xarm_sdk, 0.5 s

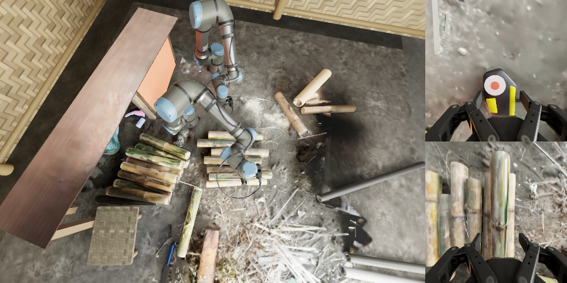R 542 -578 191, 8 3 -100, 42 -91 0, 88. L 208 -132 22, 0 0 -100, 57 -82 0, 87. Camera 394 -732 1230, -11 26 -96, 92 39 0
right.set_servo_cartesian([541.6, -578.1, 190.9, 179.9, -4.8, 25.1])
right.set_gripper_position(850)
left.set_servo_cartesian([207.9, -132.5, 22.0, 179.8, 0.0, 35.1])
left.set_gripper_position(845)

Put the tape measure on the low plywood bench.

right.set_servo_cartesian([541.3, -578.0, 190.7, 179.9, -4.9, 25.1])
left.set_servo_cartesian([207.2, -131.2, 15.9, 179.9, 0.0, 35.0])
left.set_gripper_position(433)
